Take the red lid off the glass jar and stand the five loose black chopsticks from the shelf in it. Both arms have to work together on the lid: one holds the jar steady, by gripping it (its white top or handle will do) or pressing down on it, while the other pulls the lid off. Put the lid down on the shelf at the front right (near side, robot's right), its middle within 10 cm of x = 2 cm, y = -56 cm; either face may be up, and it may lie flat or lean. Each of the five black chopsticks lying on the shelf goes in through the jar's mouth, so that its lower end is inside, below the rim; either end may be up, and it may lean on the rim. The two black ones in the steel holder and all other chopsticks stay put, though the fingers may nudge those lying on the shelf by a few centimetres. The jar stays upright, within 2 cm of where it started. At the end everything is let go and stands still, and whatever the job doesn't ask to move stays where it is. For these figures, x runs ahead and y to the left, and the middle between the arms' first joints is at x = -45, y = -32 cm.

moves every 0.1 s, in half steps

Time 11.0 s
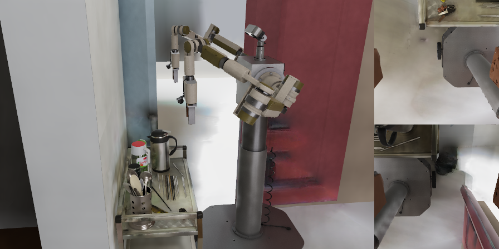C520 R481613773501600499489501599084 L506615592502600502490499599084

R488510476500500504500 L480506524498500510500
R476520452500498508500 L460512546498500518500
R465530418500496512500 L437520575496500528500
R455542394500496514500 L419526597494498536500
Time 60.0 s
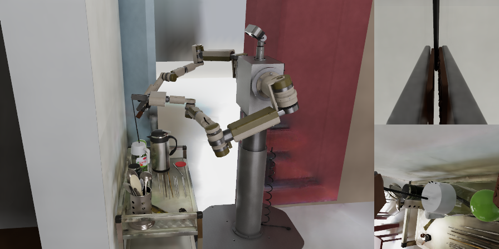C520 R429649713457557430483571568084 L429614675400492498502500400002

L508606500
L510624500
L514626500
L516628500
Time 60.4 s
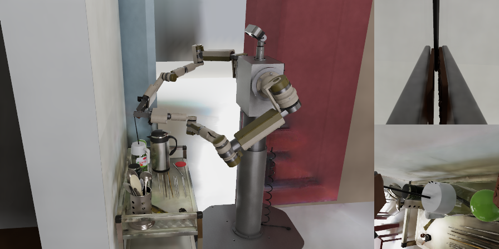C520 R429649713457557430483571568084 L431639675400492498502500400002

L514630498
L514622498
L514614500
L512594502
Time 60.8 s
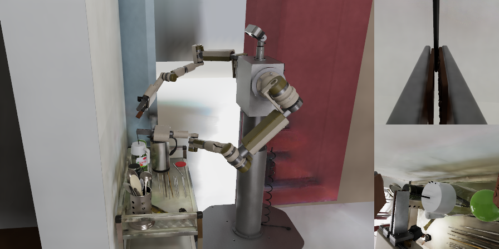C520 R429649713457557430483571568084 L434663675400492498502500400002

L510576500
L506552500
L504534500
L504520502500500500522
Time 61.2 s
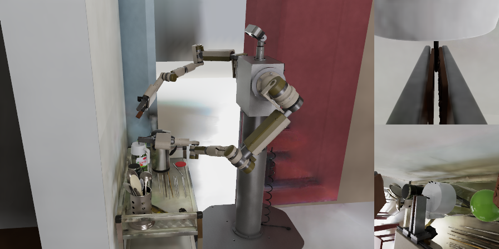C520 R429649713457557430483571568084 L435673675400492498502500400008

L502514502500500500522
L500506500500500500509
hold
hold
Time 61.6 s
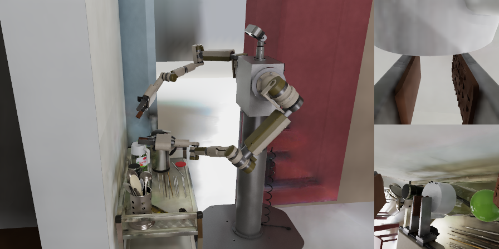C520 R429649713457557430483571568084 L435674675400492498502500400024

hold
L526490498502498498500
L552480496506496498500
L552488478534484490500
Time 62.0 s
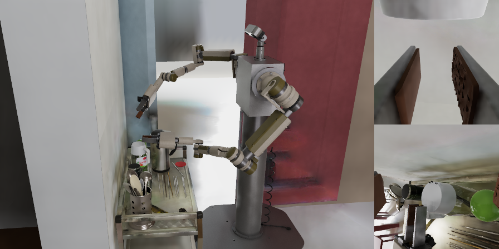C520 R429649713457557430483571568084 L442671674400494494506507400024

L542498456560474481500
L532516446564466475500
L527530436562462471500
L521554428556458464500
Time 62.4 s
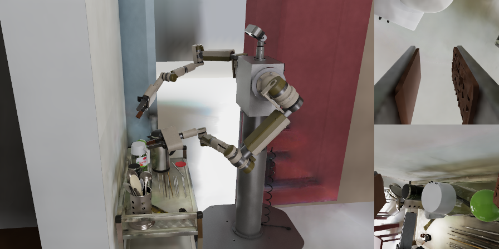C520 R429649713457557430483571568084 L449678660407523471537546419024

L517570422550456458500
L515590426544456456492
L515600430540458454492
L515608438536458452500
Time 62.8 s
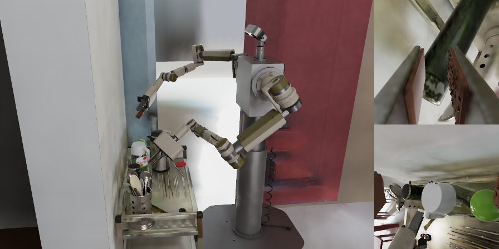C520 R429649713457557430483571568084 L453699645435563459575548454017

L512608446534458452500
L512610460538454452500
L512612470542452454500
L502606478538456466500
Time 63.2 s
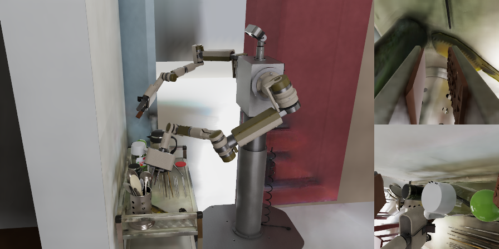C520 R429649713457557430483571568084 L456723637474591467597525495016

L492602480532460476500
L488584484518478488500
L484564488504494496500
L494544498
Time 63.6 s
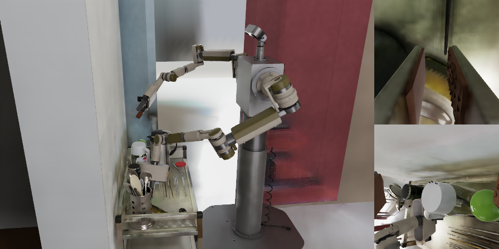C520 R429649713457557430483571568084 L452739634486596474598518511016

L502528502
L502514502
hold
hold
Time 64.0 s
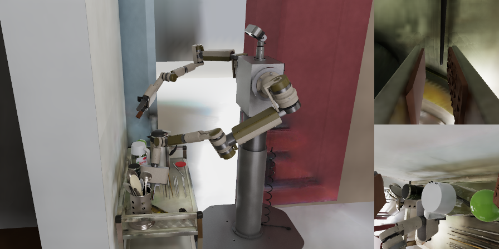C520 R429649713457557430483571568084 L453741635486596474598517511016

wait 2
L500502500500500500494
L500504500500500500494
L502504500
L502504502
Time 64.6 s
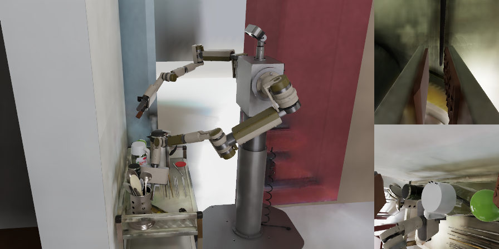C520 R429649713457557430483571568084 L453742635486596474598517511011

hold
L500504502
L500506500
L500506500
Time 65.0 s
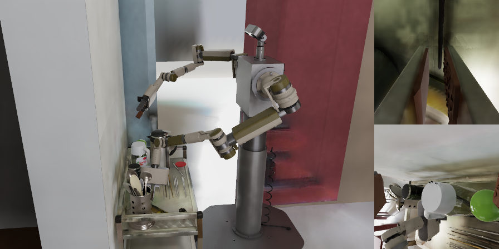C520 R429649713457557430483571568084 L453743635486596474598517511011

L500506500
L500504500
L500504500
hold
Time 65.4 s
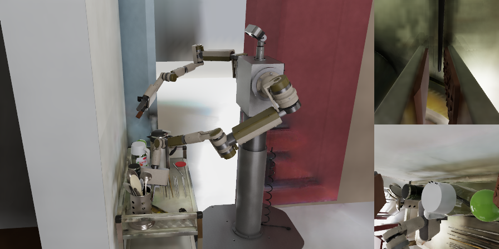C520 R429649713457557430483571568084 L453744635486596474598517511011

L502504500
L500504500
L500504500
L500504500
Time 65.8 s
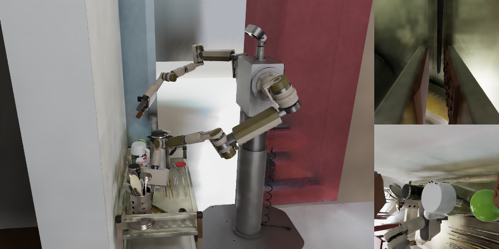C520 R429649713457557430483571568084 L453744635486596474598517511011

L500504500
L500504500
L500500500
hold
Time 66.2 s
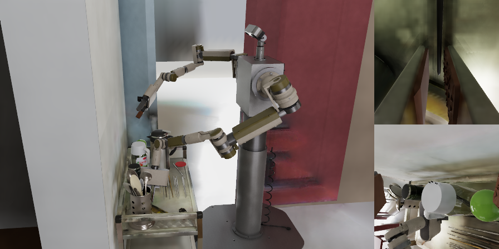C520 R429649713457557430483571568084 L453745635486596474598517510011

hold
hold
L502500500500500500489
L504500500500500500489
hold
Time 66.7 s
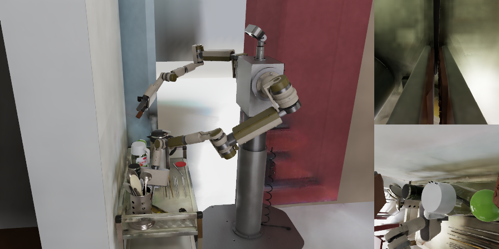C520 R429649713457557430483571568084 L453745635486596475598517511002

hold
hold
hold
hold
hold
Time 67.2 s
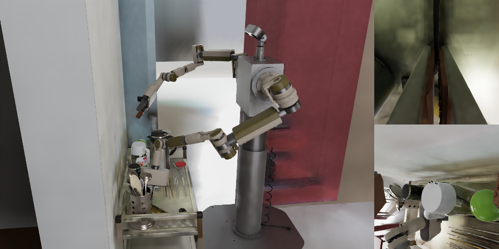C520 R429649713457557430483571568084 L453745635486596475598517510002

L506484500
L510466502
L516462500
L520464500
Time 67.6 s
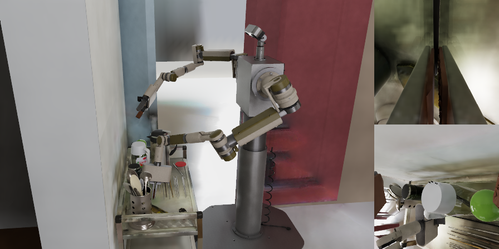C520 R429649713457557430483571568084 L457739636487596474598516511002

L512480498
L502494498
hold
hold
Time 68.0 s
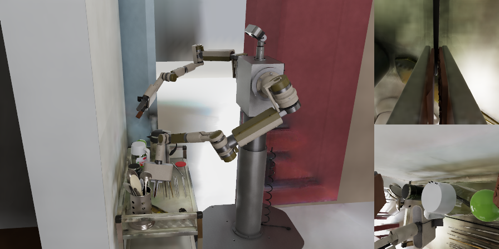C520 R429649713457557430483571568084 L458737636487596475598516510002

hold
L508482502498502500498
L516462504494506500498
L508426508484518504498
L498398514472530508498
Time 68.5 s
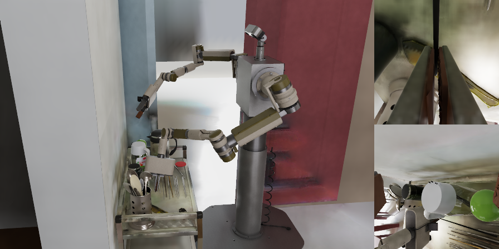C520 R429649713457557430483571568084 L460726636482593467598519500002

L484378524470538514498
L478370532470540516498
L470366534470540518498
L468368538472540518498
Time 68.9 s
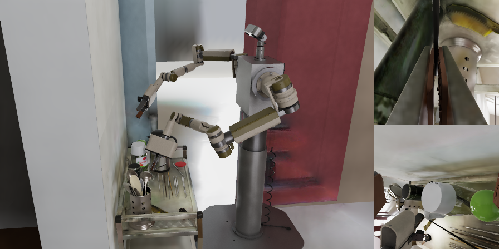C520 R429649713457557430483571568084 L456702641464582455592525470002

L468368538474540520498
L466370540474540520498
L466370540474538522498
L468370542476536524498
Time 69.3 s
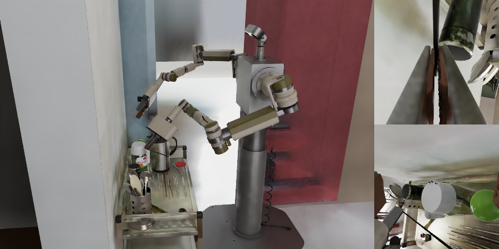C520 R429649713457557430483571568084 L448674649439565455575528440002

L466370544476534528498
L464370544476532530498
L464372548478532530498
L462374548478532532498
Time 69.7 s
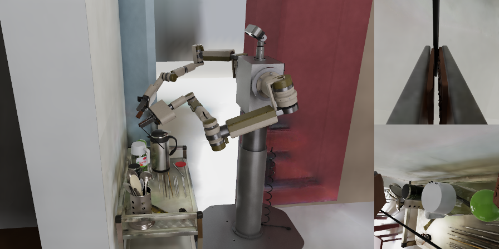C520 R429649713457557430483571568084 L441647658417542463550528418002

L462374548476532534498
L462376548476532536498
L462386546472532536498
L464396542468530536498
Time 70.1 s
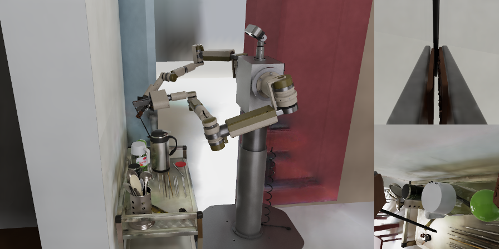C520 R429649713457557430483571568084 L431618671402509484518518403002

L472424532468526532498
L478450522468520526498
L486488510478512516498
L494514502488506508498
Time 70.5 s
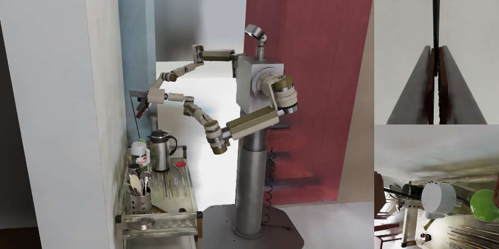C520 R429649713457557430483571568084 L428608675401490497503502400002

L498514500
L500504500
hold
hold
L500522500
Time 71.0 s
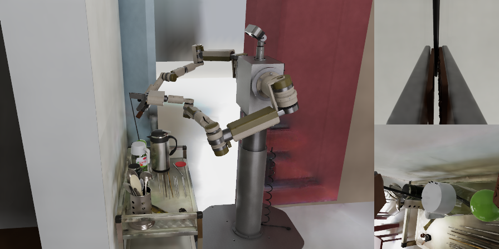C520 R429649713457557430483571568084 L427610675401489498502500400002

L502544500
L506580498
L508604500
L512620498
